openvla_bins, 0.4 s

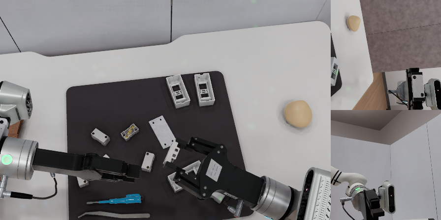R 19 70 562, -90 -43 -1, 38 -82 42, 36. L -55 95 549, 96 18 19, 25 -34 -91, 34. Camera 789, 0 -46 -89

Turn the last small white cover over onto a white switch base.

127 128 128 127 128 129 1 128 122 122 124 133 117 135
